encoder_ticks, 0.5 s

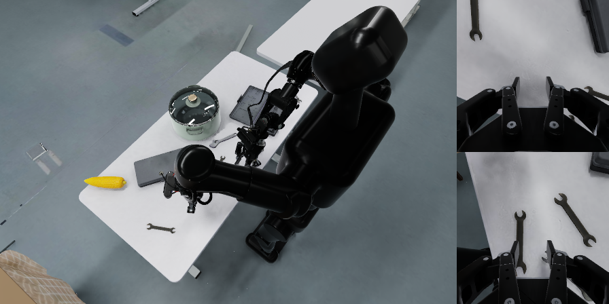R joints 78 -2 -20 90 -85 18 -14, 274 75 62, 13 51 -85, 97 -25 0, 42. L joints -108 35 71 -102 -9 -3 10, 307 323 93, 16 -2 -99, 59 -80 11, 43. Camera -53 507 1113, 34 -37 -86, -75 -66 -1
2941,2022,1817,3073,1082,2256,1891,42,816,2449,2859,882,1949,2014,2159,43

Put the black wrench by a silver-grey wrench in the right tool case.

2859,2123,1819,2979,1048,2256,1861,42,816,2449,2859,882,1949,2014,2159,44
